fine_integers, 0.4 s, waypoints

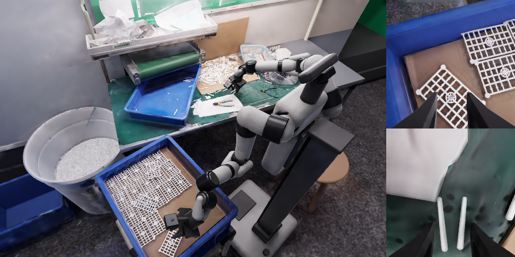R 511 -273 13, 6 -1 -100, 100 0 6, 30. L 28 601 111, 28 64 -72, 92 -39 1, 25. Camera -212 714 983, 50 -43 -75, -65 -76 0
51104,-27313,1257,21893,21805,547,3044,2845,60104,11059,-21455,-14365,-8828,2506

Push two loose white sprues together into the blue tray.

50990,-27249,1114,21728,21875,522,2013,2859,60098,10976,-21510,-14384,-8907,2564
